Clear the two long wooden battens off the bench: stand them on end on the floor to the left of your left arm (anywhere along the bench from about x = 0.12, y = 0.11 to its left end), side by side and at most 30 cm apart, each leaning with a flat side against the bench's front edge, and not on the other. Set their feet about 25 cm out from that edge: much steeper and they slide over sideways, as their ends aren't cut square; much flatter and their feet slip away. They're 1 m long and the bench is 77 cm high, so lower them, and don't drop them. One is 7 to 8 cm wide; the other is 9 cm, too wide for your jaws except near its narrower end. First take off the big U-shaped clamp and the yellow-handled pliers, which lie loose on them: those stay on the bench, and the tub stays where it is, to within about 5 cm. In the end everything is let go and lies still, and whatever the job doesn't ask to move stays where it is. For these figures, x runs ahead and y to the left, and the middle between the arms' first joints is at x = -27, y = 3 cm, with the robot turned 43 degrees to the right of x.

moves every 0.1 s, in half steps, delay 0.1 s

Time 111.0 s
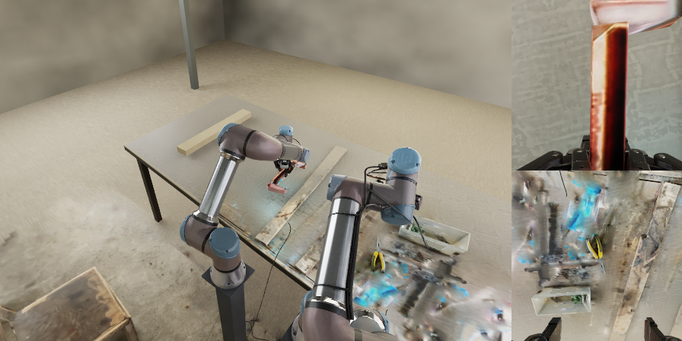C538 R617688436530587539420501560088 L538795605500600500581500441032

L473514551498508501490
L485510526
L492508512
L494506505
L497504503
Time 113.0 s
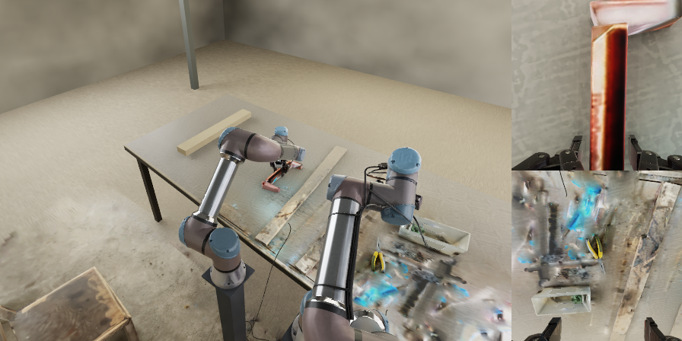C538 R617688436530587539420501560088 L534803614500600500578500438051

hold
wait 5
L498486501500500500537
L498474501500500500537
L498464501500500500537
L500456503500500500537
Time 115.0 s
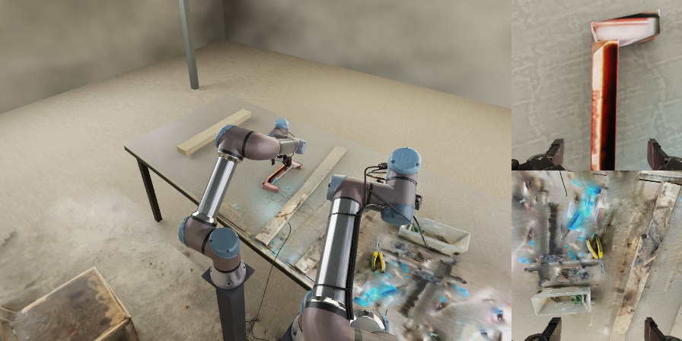C538 R617688436530587539420501560088 L534791614500600500578500438087

hold
hold
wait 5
L528502487497500503500
L597504453489498506500
L682506406482494510500
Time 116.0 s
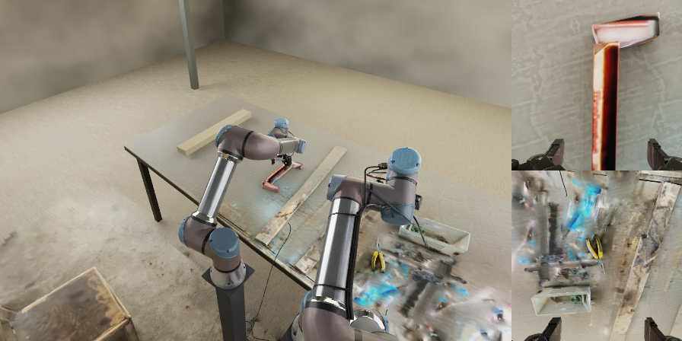C538 R617688436530587539420501560088 L535790614500600500578500438087

L753510354474492516500
L716510372479492515500
L719508354480492517500
L675506373484494516500
L625504403489496512500
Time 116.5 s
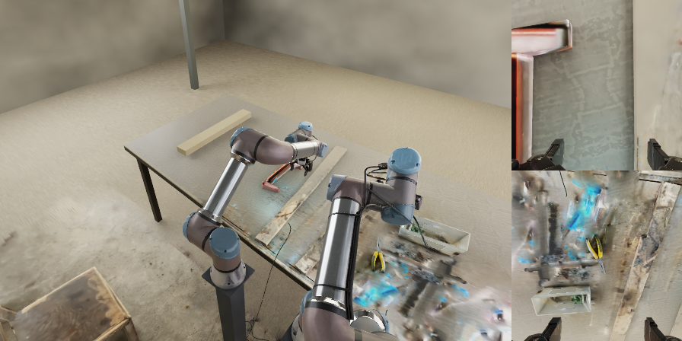C538 R617688436530587539420501560088 L564790598494599490580499440087

L581504435492498509500
L545504463497498505500
L522506479
L511506488
L505506493
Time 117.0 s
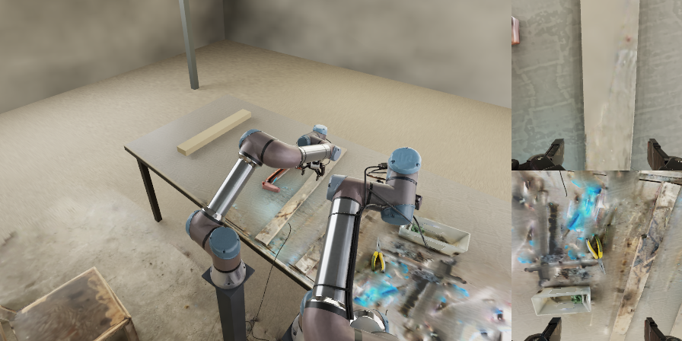C538 R617688436530587539420501560088 L577790588490599486581500442087

L502506496
L499506498
L497504500
hold
hold
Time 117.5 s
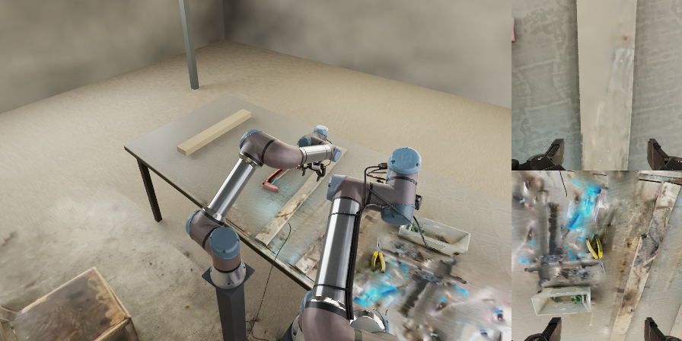C538 R617688436530587539420501560088 L577791587490598486581500442087

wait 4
L500510503
L501522502
L501534502
L500544500
L500548500
L500544500
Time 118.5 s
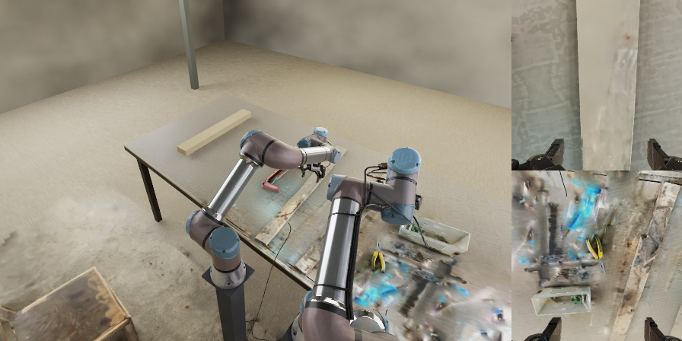C538 R617688436530587539420501560088 L577795588490599486581500442087

L500544500
L502544499
L502542499
L502542499
L502538499
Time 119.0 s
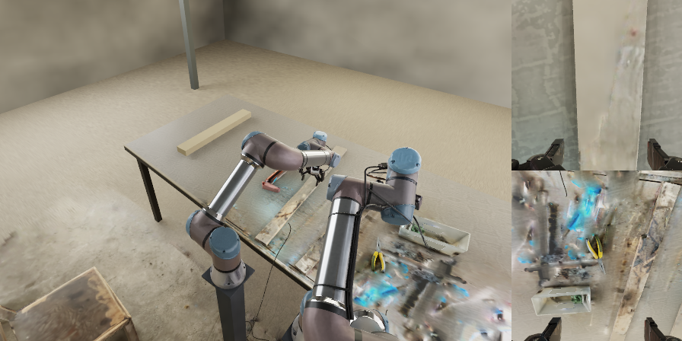C538 R617688436530587539420501560088 L577801588490599486581500442087

L502536499
L500528497
L500520497
L500512497
L502506499500500500460
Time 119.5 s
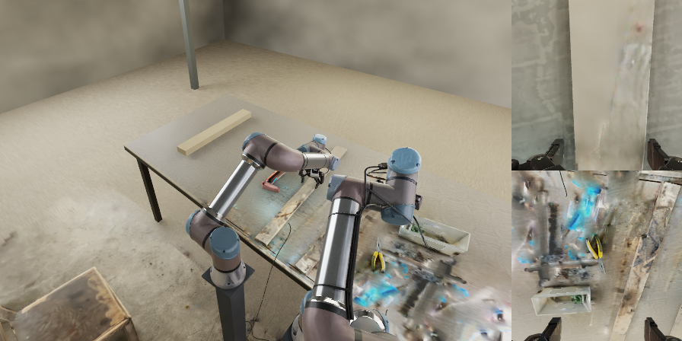C538 R617688436530587539420501560088 L577805588490599486581500442087

L502504499500500500460
L502502499500500500460
hold
L502500499498500501460
L502500499498500501460
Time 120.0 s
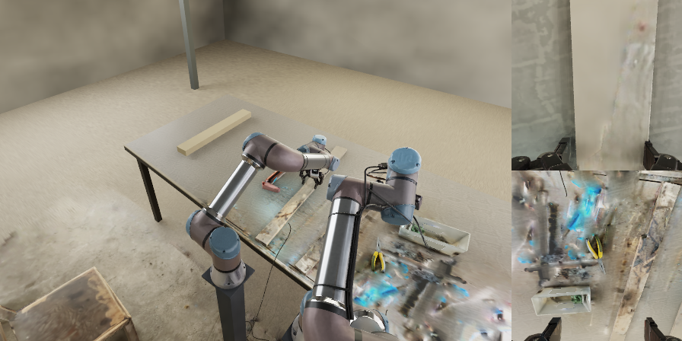C538 R617688436530587539420501560088 L577806588490599486581500442075

L502500499498500501460
L502500499500500500460
hold
hold
hold
hold
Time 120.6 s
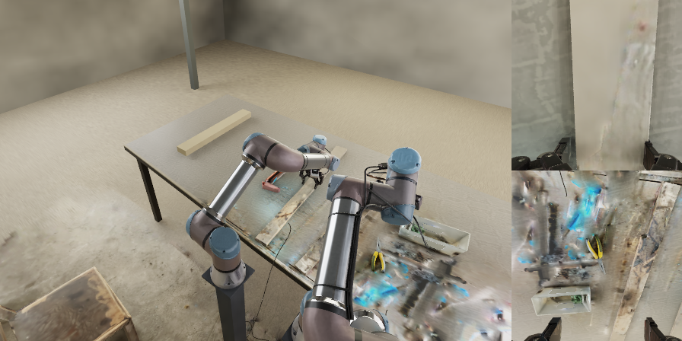C538 R617688436530587539420501560088 L577806588490598486581500442076

L500488500
L500476500
L502464499
L502452499
L501442502
L503452503
L503462503
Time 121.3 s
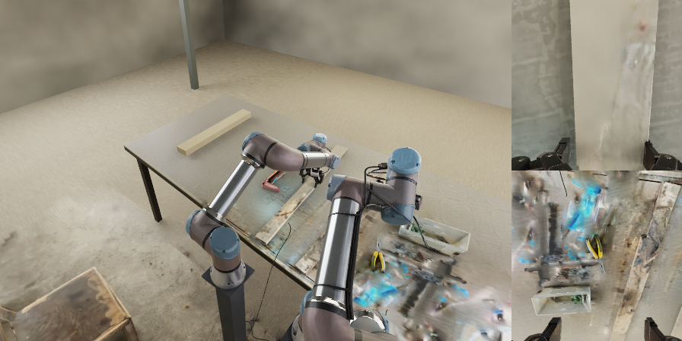C538 R617688436530587539420501560088 L577802587489598486581500442076

L503474503
L503482503
L503486503
L503486503
L503488503
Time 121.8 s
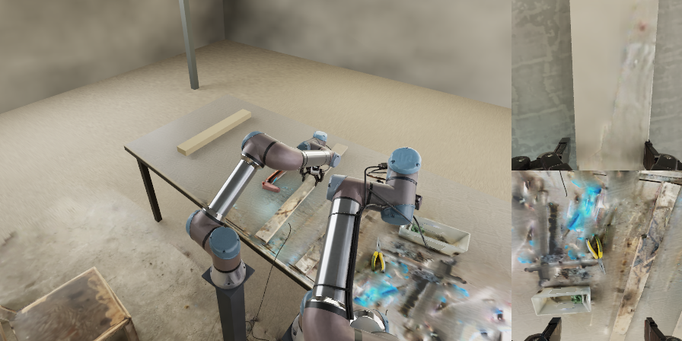C538 R617688436530587539420501560088 L577800587489598486581500442075

L503490503
L501494502
hold
hold
hold
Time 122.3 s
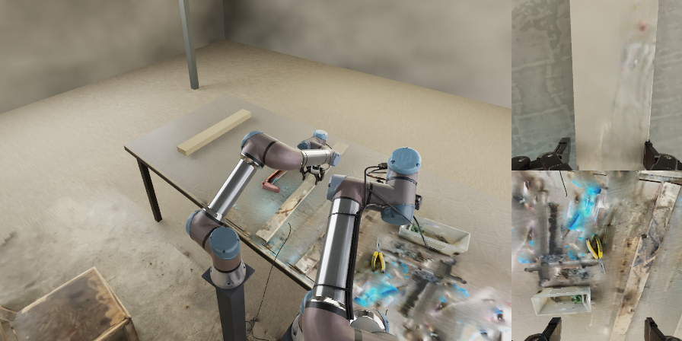C538 R617688436530587539420501560088 L577798588490599486581500442075

L499504498
L499504498
L500504500
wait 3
L490494501499500498490
L467468501498502494490
L429428499500506487490
L384380495502510480490
L338340484504514473490
L299316465507518468490
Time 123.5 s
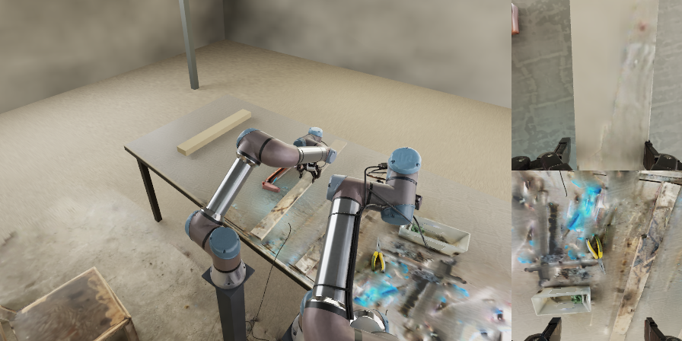C538 R617688436530587539420501560088 L570792587494599486580497440075

L334352466507514474490
L315348446510516471490
L305354425511518470490
L343386436511514475490
L329386416512516474490
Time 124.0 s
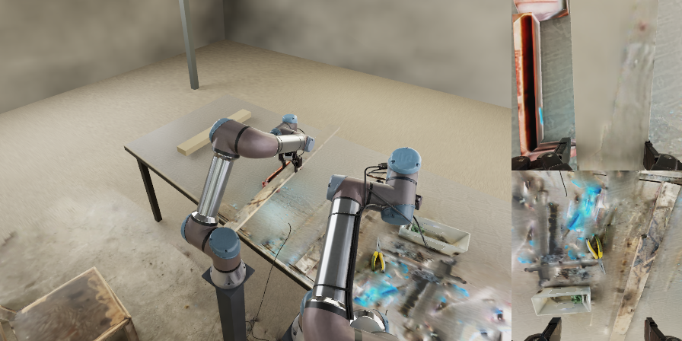C538 R617688436530587539420501560088 L540766580509599490573487433075

L330398402515516474490
L329406392518516475490
L346420394518514477490
L380442412514512483490
L420462439509508490490
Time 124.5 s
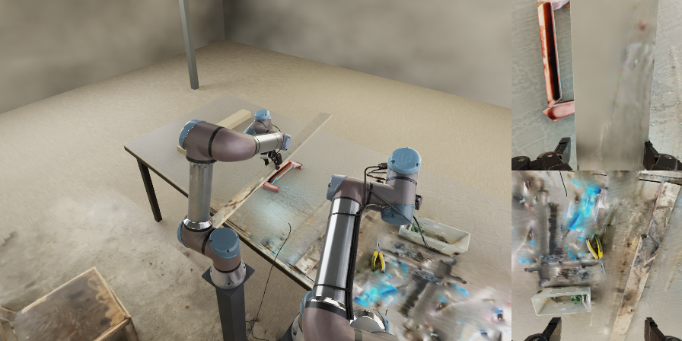C538 R617688436530587539420501560088 L516752566520598496565483426075

L454478463506504495490
L476488481
L490494491
L495496497
L496496498
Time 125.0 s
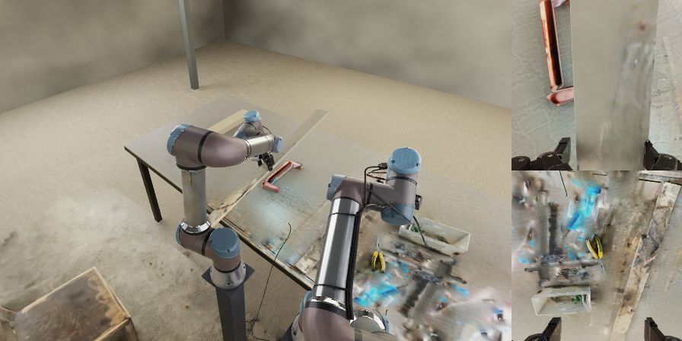C538 R617688436530587539420501560088 L511750562523597498564484425075

L497498500
L490502501500500497490
L463516499498498494490
L423532499494496487490
L377552493492494478490
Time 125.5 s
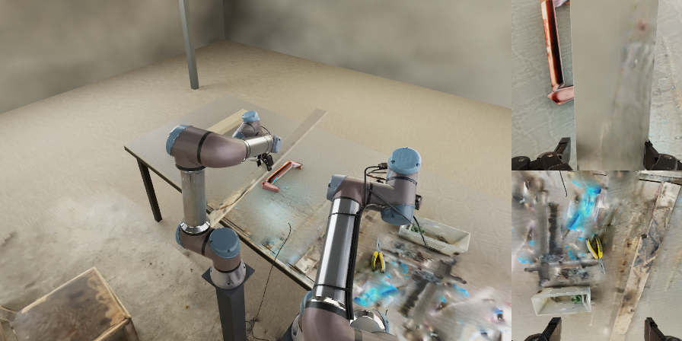C538 R617688436530587539420501560088 L509750561524597498564483425075

L331570485492490468490
L293584470493486457490
L264588452497482450490
L312568456500486459490
L305564438506482454490
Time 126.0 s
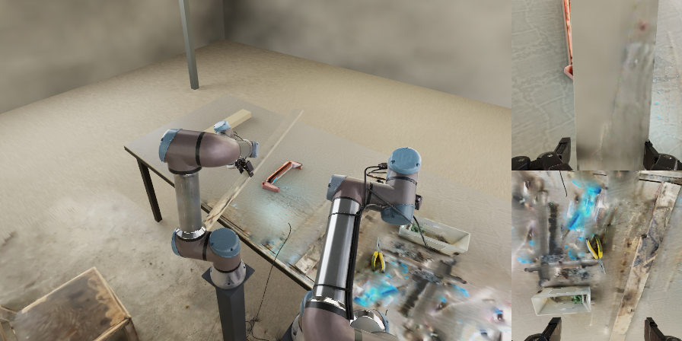C538 R617688436530587539420501560088 L483760559540592497564470429075

L303558422516478450490
L289554403525472445490
L284548388534466443490
L295536379542462447490
L316524380545462454490
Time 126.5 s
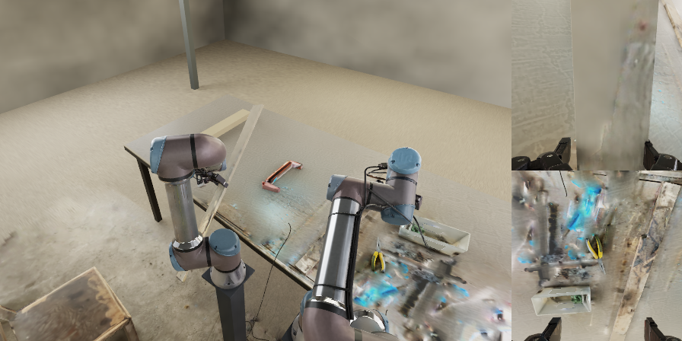C538 R617688436530587539420501560088 L452769547562578510562459433075

L346514387545462463490
L377508402541466471490
L412504425530474480490
L443502451521482488490
L469500472512490493490
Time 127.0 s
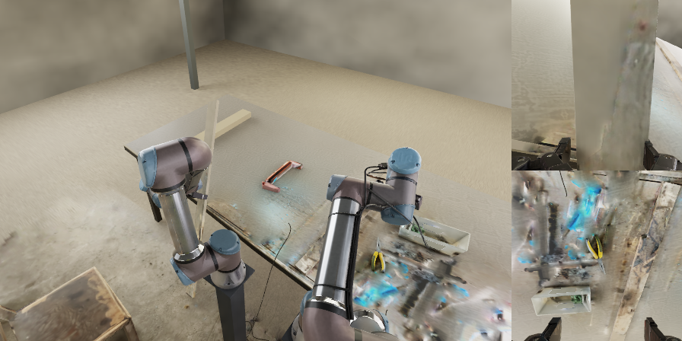C538 R617688436530587539420501560088 L430771531571560537567461436075

L486500486506496495490
L495500494
hold
hold
hold
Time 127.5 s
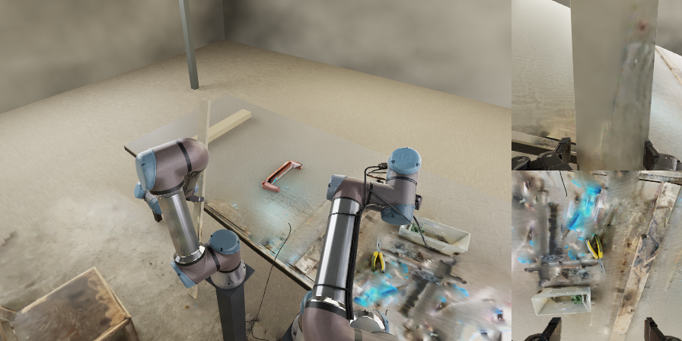C538 R617688436530587539420501560088 L427771528571557541567462437075

hold
hold
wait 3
L495506504
L488522510503500503490
L475546520505498503490
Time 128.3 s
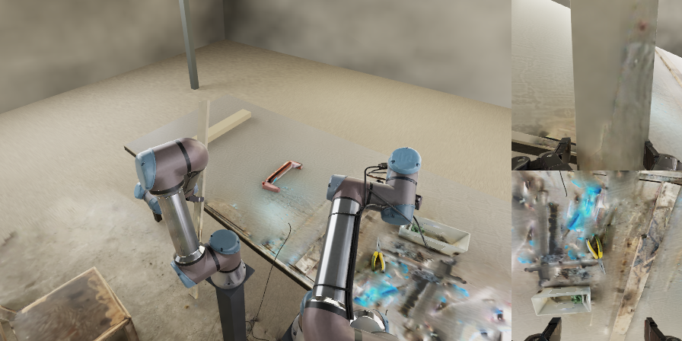C538 R617688436530587539420501560088 L427771528571557541567461437075

L457576530511498504490
L443610537515498506490
L432644541519498505490
L427678537524498506490
L426710527525498508490
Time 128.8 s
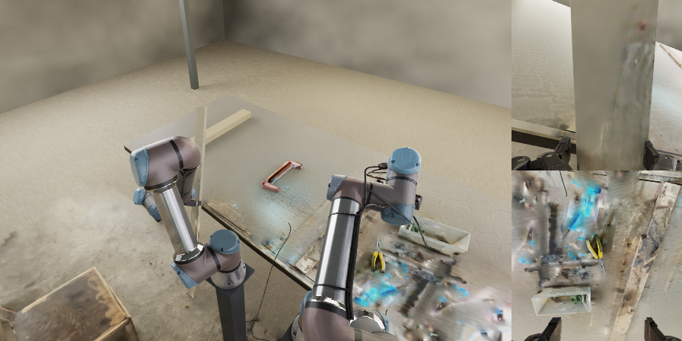C538 R617688436530587539420501560088 L420786534570555546569467435075

L432738512527498511490
L444758495527498511490
L461704488523498509490
L476710471523498509490
L490714454523498509490
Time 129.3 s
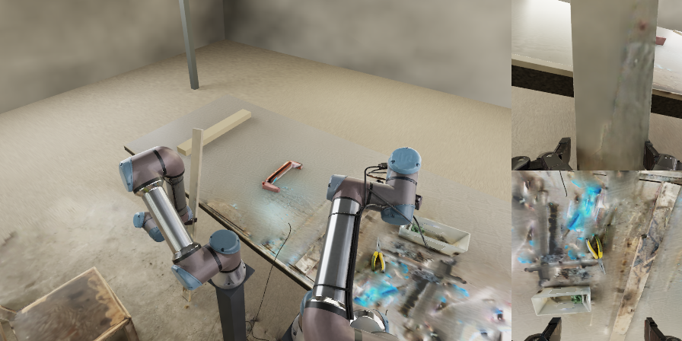C538 R617688436530587539420501560088 L411817535567552553570478432075

L504728436525498511490
L522734420526498512490
L538726408525498511490
L550704404523498512490
L555674407519498510490
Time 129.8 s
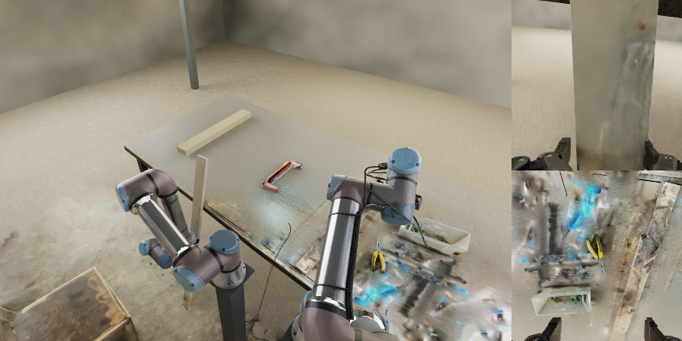C538 R617688436530587539420501560088 L412850526564549560572491431075

L551638418516498510490
L543598436511498507490
L529562457508498504490
L518536475
L510518487
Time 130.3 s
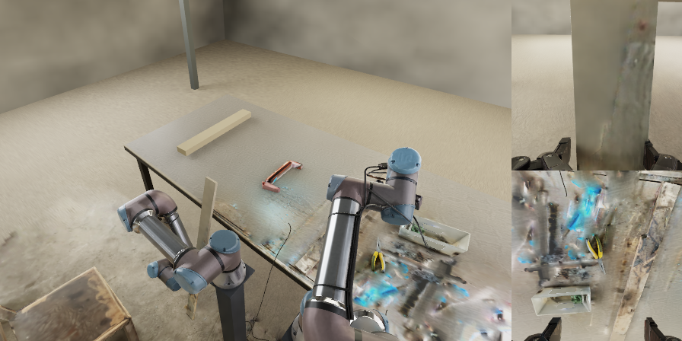C538 R617688436530587539420501560088 L419870515561547564573499431075

L505508493
L502502496
hold
hold
hold
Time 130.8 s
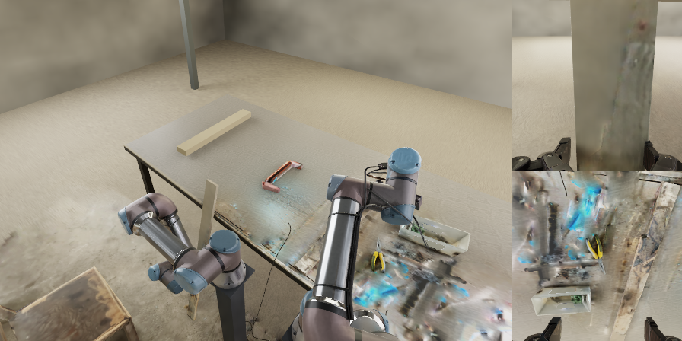C538 R617688436530587539420501560088 L419871514561546565573500432075

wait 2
L507508505
L510514512
L515520518
L518522522
L515522518
L512520514
L509518511
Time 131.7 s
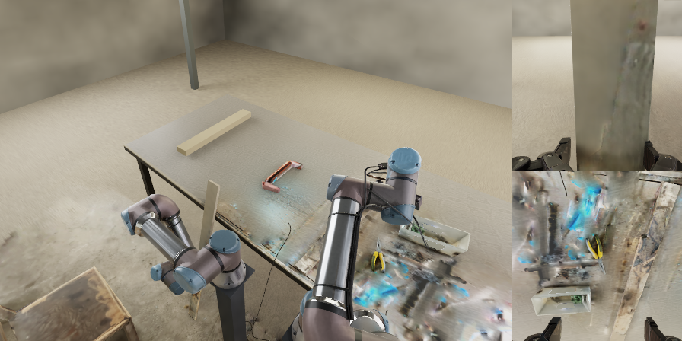C538 R617688436530587539420501560088 L421874516561546565573500432075

L506516508
L505512506500500500514
L504508505500500500512
L503504503500500500512
L500502503500500500512
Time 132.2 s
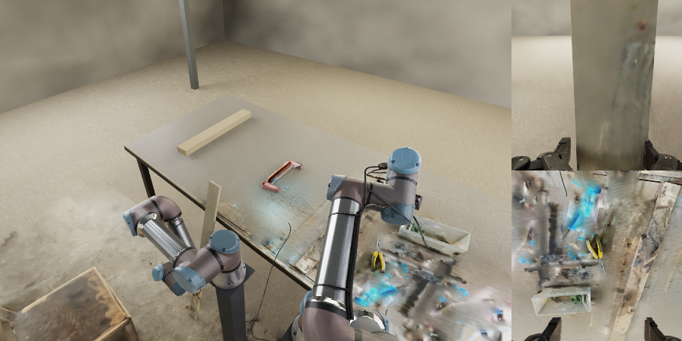C538 R617688436530587539420501560088 L422876517561546565573500432075

L500502503500500500512
hold
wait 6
L494492492
L487484485
L482476478
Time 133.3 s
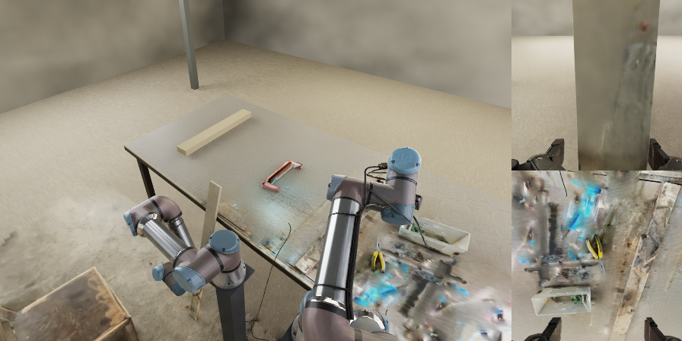C538 R617688436530587539420501560088 L422876517561546565573500432087

L474470475
L473468473
L476472478
L483480483
L490488491
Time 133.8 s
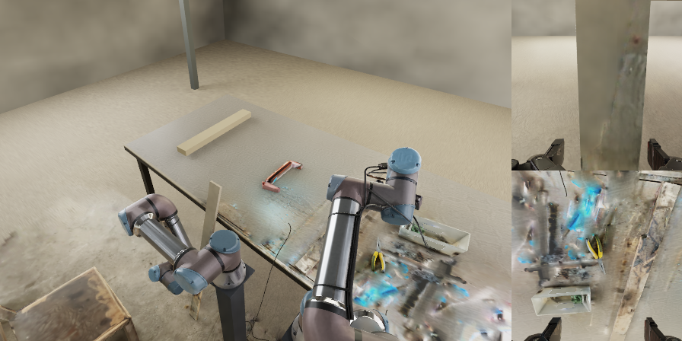C538 R617688436530587539420501560088 L419872514561546565573500432087

L493492495
L496496498
L497496500
hold
hold
